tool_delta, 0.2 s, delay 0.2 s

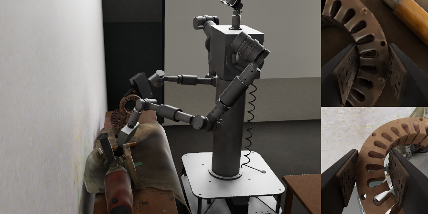R -175 628 1855, -58 25 -77, 34 94 5, 31. L -211 862 1696, -38 91 14, 31 -2 95, 29. Camera 888, 0 34 94, 100 0 0

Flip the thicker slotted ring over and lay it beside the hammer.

R500498500501500500469 L506490447485505483471
